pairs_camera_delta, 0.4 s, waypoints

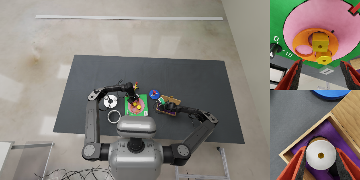R 259 159 1205, -15 6 99, 86 -49 16, 41. L 3 122 1143, 21 60 77, 80 -56 22, 59. Camera 1225, 0 -37 -93

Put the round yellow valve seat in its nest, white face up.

R: position x=+0 y=+2 z=+3 rotation rx=+0.4 ry=-0.1 rz=-0.4 grip=-7 | L: position x=+0 y=+0 z=+0 rotation rx=+0.0 ry=-0.1 rz=-0.2 grip=+1
